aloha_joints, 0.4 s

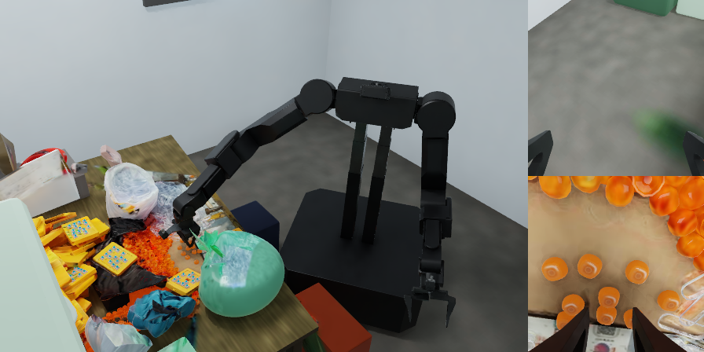R joints -23 50 23 -50 -63 -15 71, 486 -581 36, 0 0 -100, -56 -83 0, 33. L joints 6 -10 0 85 1 -1 -35, 609 279 78, 83 9 -55, 1 -99 -15, 99. Torso joints 200. Base. Camera 1624 100 1222, -78 -26 -56, -32 95 0
[0.107, -0.169, -0.002, 1.487, 0.016, -0.009, -0.610, 0.99, -0.409, 0.868, 0.404, -0.880, -1.093, -0.268, 1.244, 0.33, 0.200, 0.000, 0.000, 0.000]

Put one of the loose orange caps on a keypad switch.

[0.107, -0.169, -0.002, 1.487, 0.016, -0.009, -0.610, 0.99, -0.419, 0.868, 0.439, -0.858, -1.112, -0.265, 1.227, 0.33, 0.200, 0.000, 0.000, 0.000]
